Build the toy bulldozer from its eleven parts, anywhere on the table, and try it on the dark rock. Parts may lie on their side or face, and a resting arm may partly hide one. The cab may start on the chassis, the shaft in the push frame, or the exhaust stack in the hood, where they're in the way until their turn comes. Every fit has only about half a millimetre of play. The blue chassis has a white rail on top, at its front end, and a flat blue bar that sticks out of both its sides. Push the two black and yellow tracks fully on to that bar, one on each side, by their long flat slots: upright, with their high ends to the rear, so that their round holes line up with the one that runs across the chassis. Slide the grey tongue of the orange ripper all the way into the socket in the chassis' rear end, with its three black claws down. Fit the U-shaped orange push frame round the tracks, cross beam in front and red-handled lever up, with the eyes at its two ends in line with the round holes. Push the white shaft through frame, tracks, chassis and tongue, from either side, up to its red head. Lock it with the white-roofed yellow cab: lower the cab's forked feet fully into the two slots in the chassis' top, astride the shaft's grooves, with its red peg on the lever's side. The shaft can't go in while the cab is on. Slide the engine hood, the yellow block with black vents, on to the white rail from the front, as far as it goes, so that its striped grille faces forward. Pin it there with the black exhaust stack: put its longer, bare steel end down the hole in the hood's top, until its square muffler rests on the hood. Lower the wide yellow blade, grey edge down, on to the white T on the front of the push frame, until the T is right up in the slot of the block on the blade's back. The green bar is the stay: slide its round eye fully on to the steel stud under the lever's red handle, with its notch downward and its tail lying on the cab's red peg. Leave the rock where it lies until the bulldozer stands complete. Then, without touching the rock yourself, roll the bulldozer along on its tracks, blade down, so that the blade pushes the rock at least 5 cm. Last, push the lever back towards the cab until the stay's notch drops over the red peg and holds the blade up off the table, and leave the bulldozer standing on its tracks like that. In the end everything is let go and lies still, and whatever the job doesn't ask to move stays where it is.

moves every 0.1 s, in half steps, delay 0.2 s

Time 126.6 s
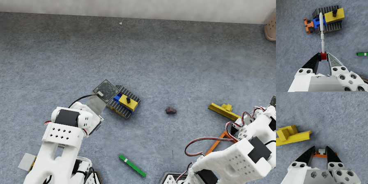C566 R569637277500600498572499430015 L477622286506595529575515435011

R490402520505488494490
R471420530504478496490
R453448539504468497490
R463472528501476498490
R461486523504476497490
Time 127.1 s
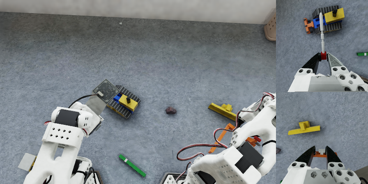C566 R563622280499600497580499440015 L477622286506595529575515435011

R445492524500466500490
R433496527500460500490
R436496524504462497490
R437496518504460497490
R438496511503462499490
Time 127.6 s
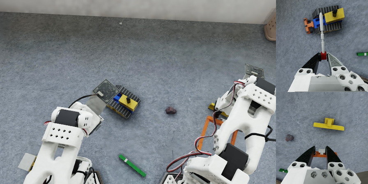C566 R551620286500600497594499465015 L477622286506595529575515435011

R463498506503434499490
R488498501501406498490
R499496502503400499490
R501496503503400499490
R501496503503400499490
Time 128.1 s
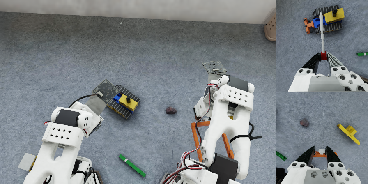C566 R543620288501600497595500530015 L477622286506595529575515435012

R500498500503402499490
R502496501503404499490
R502496501503404499490
R504496502503402499490
R501496503503402499490
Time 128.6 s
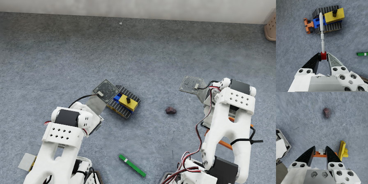C566 R543620288502600498531502595015 L477622286506595529575515435012

R503496504503404499490
R503498504501402498490
R502496505503402499490
R503496504503402499490
R503496504503402499490
